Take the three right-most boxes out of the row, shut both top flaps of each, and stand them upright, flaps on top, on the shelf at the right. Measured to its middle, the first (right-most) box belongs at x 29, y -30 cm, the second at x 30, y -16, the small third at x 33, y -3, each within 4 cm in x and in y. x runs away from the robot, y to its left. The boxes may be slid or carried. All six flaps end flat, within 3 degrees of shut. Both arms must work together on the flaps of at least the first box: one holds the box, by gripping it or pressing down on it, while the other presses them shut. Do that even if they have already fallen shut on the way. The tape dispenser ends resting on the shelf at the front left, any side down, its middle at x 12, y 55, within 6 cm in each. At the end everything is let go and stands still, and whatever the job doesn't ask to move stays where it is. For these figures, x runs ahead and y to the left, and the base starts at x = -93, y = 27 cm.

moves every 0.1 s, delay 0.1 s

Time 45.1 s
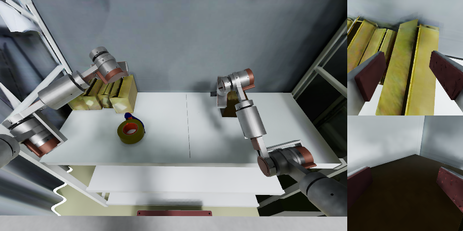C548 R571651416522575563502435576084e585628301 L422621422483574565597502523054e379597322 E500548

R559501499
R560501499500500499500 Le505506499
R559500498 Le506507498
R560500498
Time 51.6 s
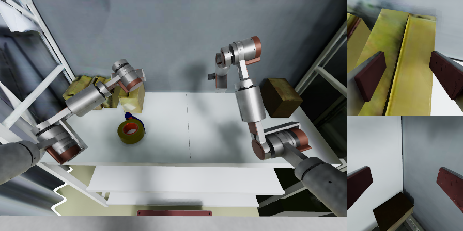C548 R557619410521575563501436577084e576614310 L441633426488573567597495522054e396605321 E500548

L512500498
L511500498
L506483499
L502466500
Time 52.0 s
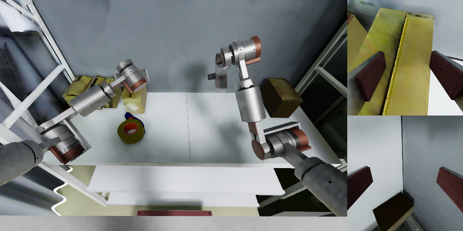C548 R557619410521575563501436577084e576614310 L446633425489574566597495522054e399604321 E500548

L501476501e506491504
L501494501e505500500
L501502500
L501503500
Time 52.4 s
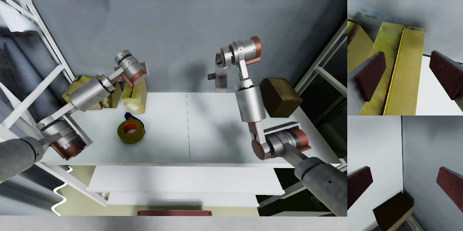C548 R557619410521575563501436577084e576614310 L446625425489574567597494522054e400601322 E500548

L500500500
L500500500
hold
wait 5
L497499500500496495530
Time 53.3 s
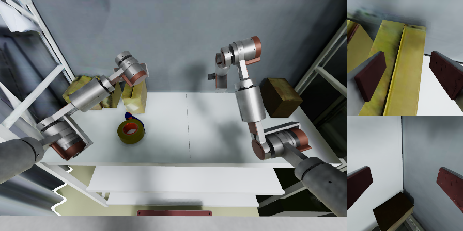C548 R557619410521575563501436577084e576614310 L446626425489574566597494523054e400602322 E500548

L494499500500493491530
L489499499499489487512
L486498498499486482500
L485498499499484481500
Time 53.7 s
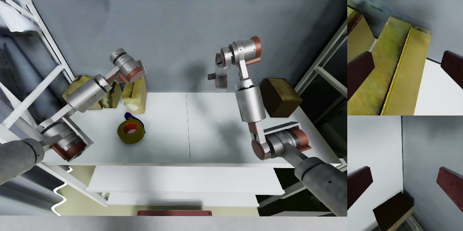C548 R557619410521575563501436577084e576614310 L444626425492575565593482533084e400603321 E500548

L484498499499484480500
L485498498499484480500
L485498498499484480500
L484498499499484480500
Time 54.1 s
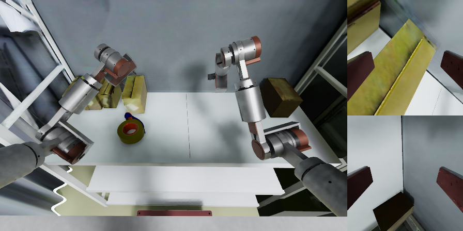C548 R557619410521575563501436577084e576614310 L436625425499578563572457554084e398608319 E500548

L483498499499483480500
L485498499499484480500
L485499499499484480500
L487500499499484480500
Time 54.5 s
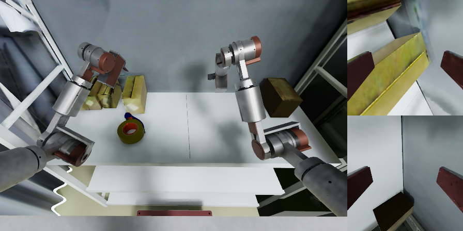C548 R557619410521575563501436577084e576614311 L428624424509578563535439571084e398613315 E500548

L488501499499484480500
L491503500499487484500
L494504500499489487500
L495515502500494493500
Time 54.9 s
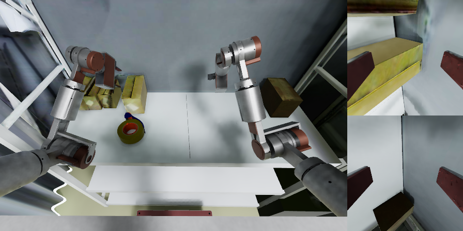C548 R557619410521575563501436577084e576614311 L423625424516575564501435576084e399618312 E500548

L496527503
L499534503
L503538504e495512490
L506534502e496511491
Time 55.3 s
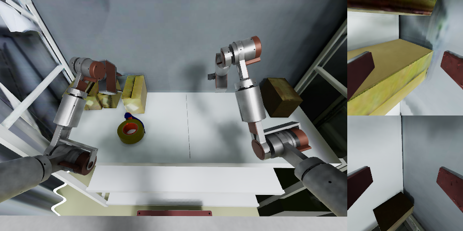C548 R557620410521575563501436577084e576614311 L423636425517574565495435576084e400623308 E500548

L506529500
L513518500499502500500
L520511500499503500500
L526506500500503499500
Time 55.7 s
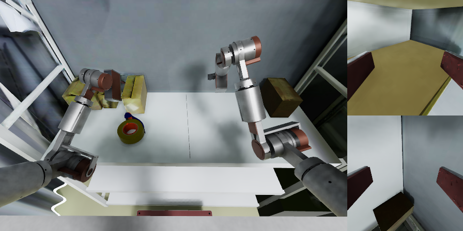C548 R557620410521575563501436577084e576614311 L427647425518575564497436577084e400627305 E500548

L529504499500503498500
L539504499500505497500
L548504499500506495500e509498502
L552503498500507495500e508497502
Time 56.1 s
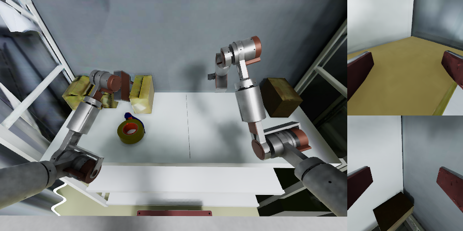C548 R557620410521575563501436577084e576614311 L442649425525574563499436577084e406627305 E500548

L553504497500507495500
L555503495500506494500
L554501494500506495500
L554500494500505495500e510495503
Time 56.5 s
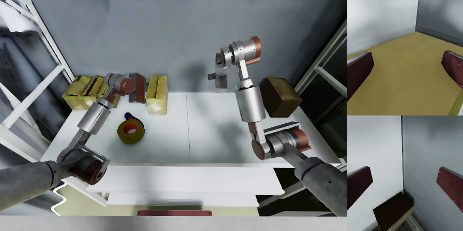C548 R557620410521575563501436577084e576614311 L462651424535572560501436577084e411626306 E500548

L554500493500505494500e507495504
L553500492501505495500
L554499491500505495500
L554499490500505494500e512491505
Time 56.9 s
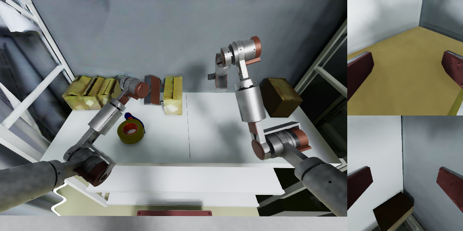C548 R557620410521575563501436577084e576614310 L488651420546568557502435576084e418623307 E500548

L553499491500504494500e509490506
L553499491500505495500
L551499492500505495500
L542498493500504496500
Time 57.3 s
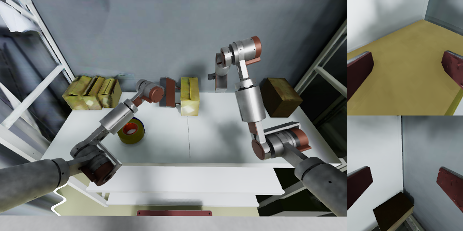C548 R557620410521575563501436577084e576614310 L511651416556564553502436576084e425619308 E500548

L533499494500502497500e504487508
L517499497e496491508
L503499500
hold
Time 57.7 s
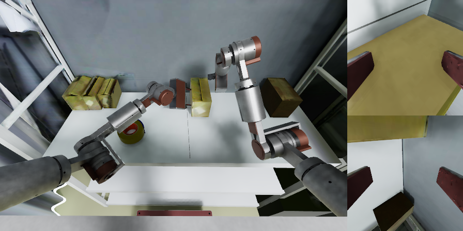C548 R557620410521575563501436577084e576614310 L523651413560562551502435576084e428615310 E500548

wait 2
L489495499
L479491497
L463487496e461507505
L451482496e450506506
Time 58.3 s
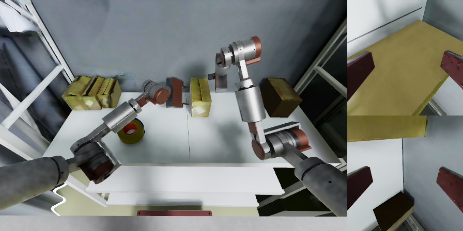C548 R558620410521575563502436577084e575614310 L517647413560561551501435576084e422617310 E500548

R487501501500499500500 L441481499501496505500
R474502502 L437480501501492509500
R458503504500499500500 L435481502501492510500
R446504506500498500500 L435480503501492510500
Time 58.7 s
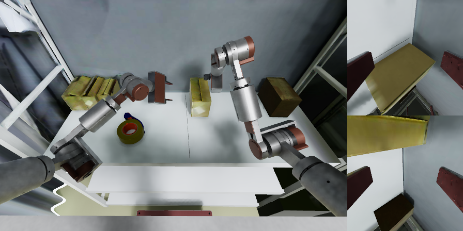C548 R553620411521575563501436577084e573613310 L495640413553565555501435576084e406620312 E500548

R438504506 L434480504501492510500
R435504506500498499500 L434481505502492510500
R446507505 L437485505502495512460e477493502
R459509504500498500500 L442489506501498514460e481490503
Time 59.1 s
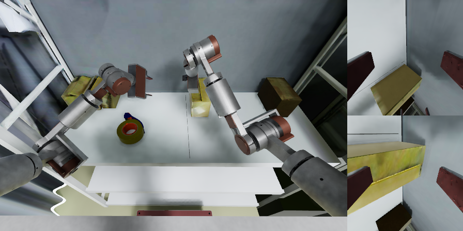C548 R525623414520575563499436577084e557603310 L464632414534571562504433574074e391616313 E500548

R476519504 L452493506500504518476
R488529503 L460495505499511522500
R499533505 L461494506499512522500
R503537504 L461495506500512522500
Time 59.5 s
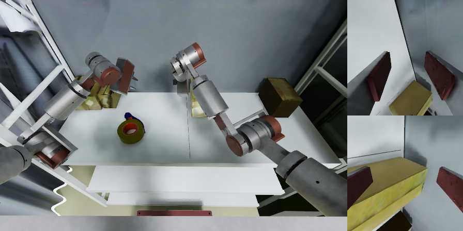C548 R516632416519575564498435576084e550601307 L444628417518578560530438572041e383608317 E500548

R506534502 L461497507500512523500
R507529500 L461498507499512523500
R514519499500502500500 L461498507499512522500
R521510499 L461498508500512522500e491489502
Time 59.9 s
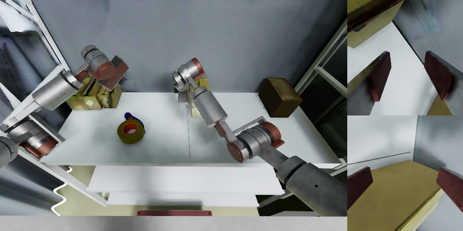C548 R519646417519575563498436577084e552607305 L427628420501582558563455563041e375598320 E500548

R526506500500502500500e520515502 L461498508500512523500e493493501
R529505500e522514503 L462500507499511522500
R540503500 L464499507499511521500
R551503500 L465498506500511521500
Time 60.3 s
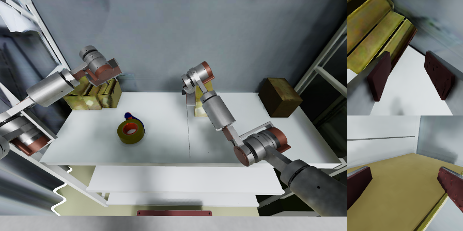C548 R530648417520575563500435576084e560614305 L410628423484580558585481549041e371594321 E500548

R558505500 L472499505500509516500e497509496
R559504500 L479500504499506512500e502515495
R560504500 L490502501499502506500
R560504499
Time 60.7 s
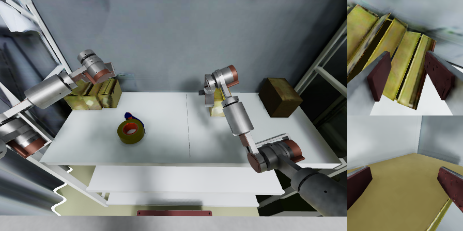C548 R551649417521575563500435576084e573623303 L400627425474575561592501538041e369594319 E500548

R560504500
R560503500 Le504508498
R558503500 Le505509498
R557503500
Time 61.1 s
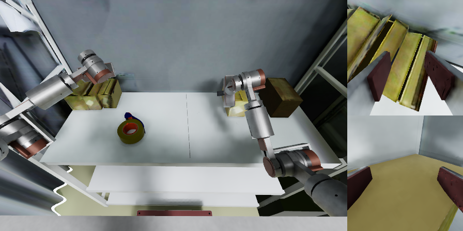C548 R579650417521575563500436577084e590630301 L399627426473574561593502538041e370596319 E500548

R547502499
R537501499
R529500500
R523500500
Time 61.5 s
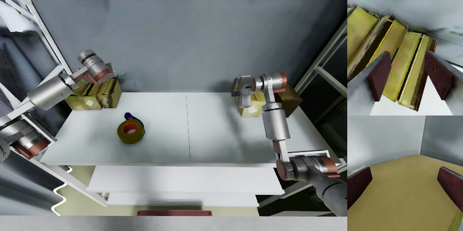C548 R596651417520575563500436577084e600632299 L399627425473575561593502538041e370596319 E500548

R507499499
R493497498
R488496498 Le502505499
R489497498 Le502505499
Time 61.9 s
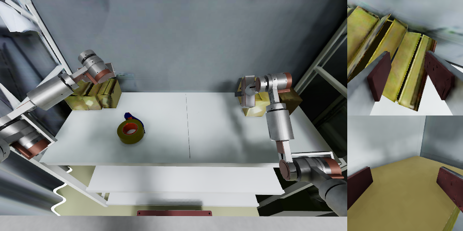C548 R600651416521575563500436577084e603632299 L399627425473574561593502538041e370597319 E500548

R494498499
hold
hold
hold
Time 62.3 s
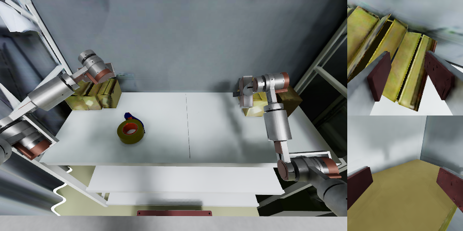C548 R598651416521575563500436577084e601632299 L399627425473575561593502538041e371598319 E500548

R498489499 L501507507501501499500
R497478499 L502515514
R494463499 L502518514
R492451498 L502519514
R489451498 L501517509
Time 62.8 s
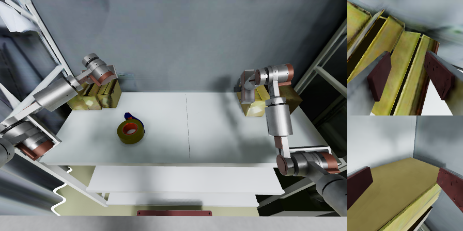C548 R596639415521575562501436577084e600628303 L399634430474574562593501538041e373599319 E500548

R486455498 L501513503
R479468497500501500500 L501512501
R472479497 L501512500
R460493496 L500507500
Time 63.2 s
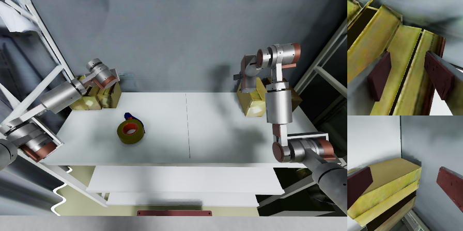C548 R588622414521575563501436577084e594620310 L400639432474574562593501538041e375600319 E500548

R450503495e462499496
R447507494e460500493
R448508494500501500500
R461506496
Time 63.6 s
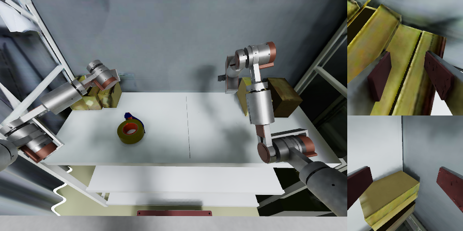C548 R568623412522575562502436577084e581618309 L400640433474574563593500537041e375601319 E500548

R472504497
R486502498
R496500499
hold
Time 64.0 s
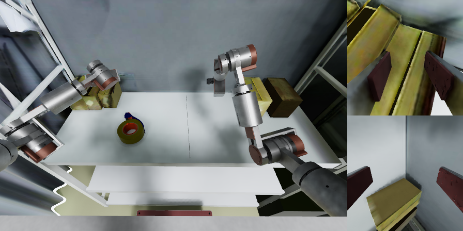C548 R557626410522575562502436577084e574618307 L400640433474574563593500537041e375601319 E500548

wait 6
L506500498500501499500
L512500497501501498500
L514501497501500498500
L515501497501500497500
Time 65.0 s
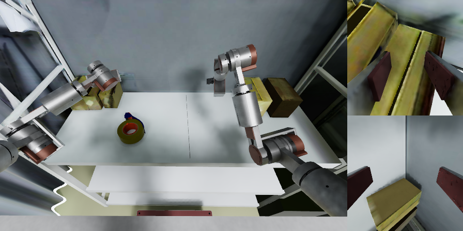C548 R557626410522575562502436577084e574618307 L403640432476573563593499536041e375602318 E500548

L515502496501500497500
L514502496501499497500
L514501497501500497500
L514501497
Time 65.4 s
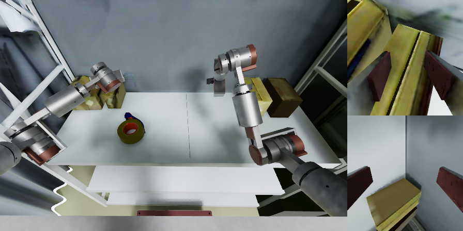C548 R557626410522575562502436577084e574618307 L408639431479573565593495536041e377604318 E500548

L514501497
L515501496
L515501496
L515501497e514505501
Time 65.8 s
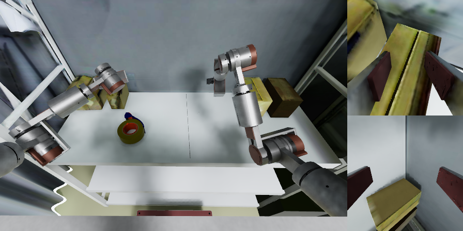C548 R557626410522575562502436577084e574618307 L414639430479573565593494536041e380605318 E500548

L515502497e514506500
L514502497
L514501497
L515501496
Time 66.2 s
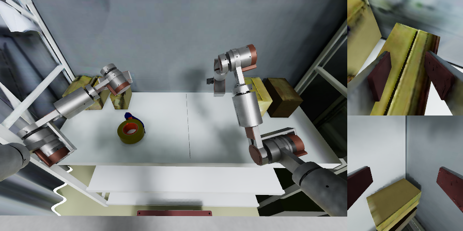C548 R557626410522575562502436577084e574618307 L419639429479573565593494536041e384606319 E500548

L515501496
L514500497
L514501497
L513501497
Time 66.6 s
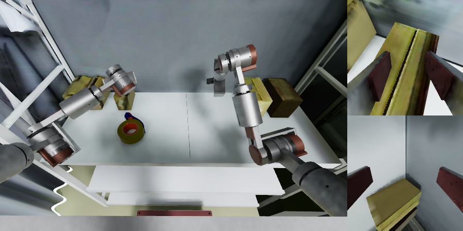C548 R557626410522575562502436577084e574618307 L426639427479573565593494536041e389607319 E500548

L511501497e512504499
L510501497e512505499
L506483498
L502466499
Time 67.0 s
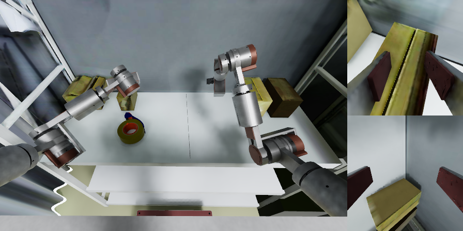C548 R557626410522575562502436577084e574618307 L430639426479573565593494536041e392607319 E500548

L501477501
L501494501
L500502500
L500503500
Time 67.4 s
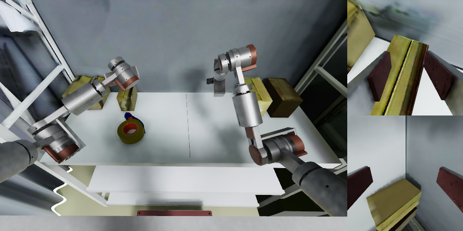C548 R557626410522575562502436577084e574618307 L430632426480573565593494536041e393604321 E500548

L500500500
L500500500
hold
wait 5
L497499499500496495540
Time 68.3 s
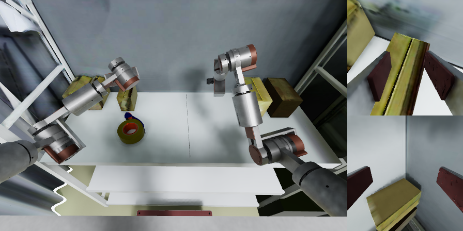C548 R557626410522575562502436577084e574618307 L430632425480574564593494536041e393605320 E500548

L494499499501493491540
L491498499501489486524
L489498498501486482500
L488498497501485480500
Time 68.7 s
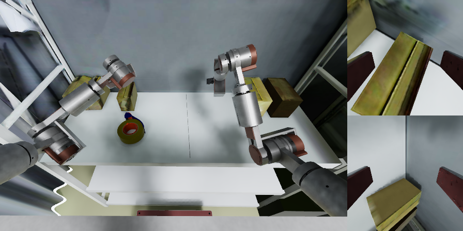C548 R557626410522575562502436577084e574618307 L428632425483576563587481546083e392606320 E500548

L487498497501484479500
L486498498501484479500
L486497498501484479500
L487497497501484479500
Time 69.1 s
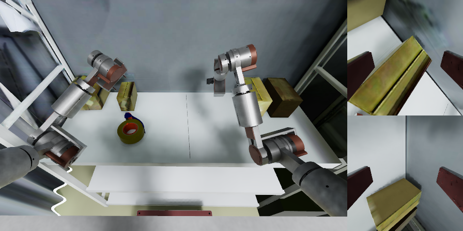C548 R557626410522575562502436577084e574618307 L421631424494579561559454566084e390612316 E500548

L487498497501484479500
L488499498502484479500e508516489
L490500498502485479500e510516489
L492501499501485481500
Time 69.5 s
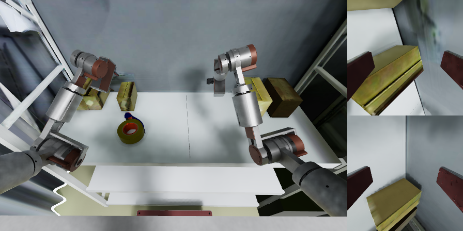C548 R557626410522575562502436577084e574618307 L415631423504578562523439576084e391618312 E500548

L494503499501486482500
L494507500501491488500
L492511500500496494500
L497525502500498497500
